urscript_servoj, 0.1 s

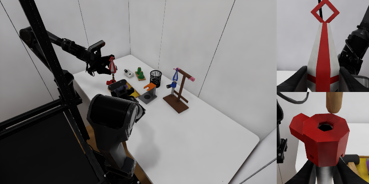R joints 34 83 -24 -61 -60 27, 160 2 221, 9 98 -15, 100 -8 6, 18. L joints -46 64 -36 57 -40 -41, 154 -19 349, 18 -98 1, -97 -18 -13, 30. Camera -83 -512 696, 46 59 -67, 79 -61 0
servoj([0.5899, 1.4406, -0.4244, -1.0683, -1.0423, 0.4783]) # right
rq_move(210) # right
servoj([-0.8013, 1.1105, -0.6208, 1.0017, -0.7003, -0.7098]) # left
rq_move(180) # left

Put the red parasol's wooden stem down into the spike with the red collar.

servoj([0.5847, 1.4355, -0.4411, -1.0729, -1.0463, 0.4792]) # right
rq_move(255) # right
servoj([-0.8043, 1.1025, -0.6143, 0.9892, -0.7034, -0.7048]) # left
rq_move(255) # left
